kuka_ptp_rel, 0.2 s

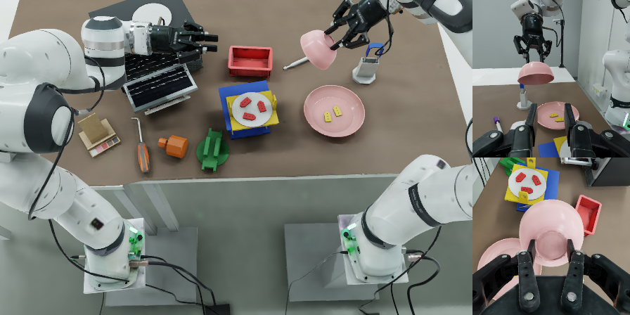R joints 45 -22 -42 -128 27 111 -112, 457 -259 274, -5 63 -78, 95 27 16, 46. L joints -43 -7 29 -136 -89 97 131, 434 71 296, -10 -99 -4, -100 10 -1, 30. Camera -317 18 1165, 42 0 -91, -2 -100 -1

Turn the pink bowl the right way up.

R: PTP_REL {A1 1.63, A2 1.93, A3 -1.58, A4 1.08, A5 7.74, A6 -1.02, A7 -0.58}
R: GRIP(5.8)
L: PTP_REL {A1 0.33, A2 0.87, A3 -0.25, A4 0.59, A5 -0.97, A6 -0.81, A7 0.38}
